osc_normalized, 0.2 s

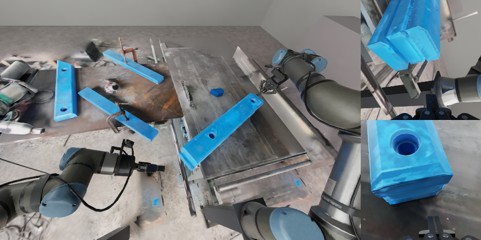R 651 -698 115, -12 54 -84, 95 29 5, 1. L 268 11 149, -16 -92 -36, -33 -30 90, 0. Camera 149 9 705, 52 -18 -84, -19 -98 9

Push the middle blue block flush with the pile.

[-0.036, 0.035, -0.056, -0.027, -0.015, 0.036, 0.99, 0.000, 0.000, 0.000, 0.000, 0.000, 0.000, 1.00]
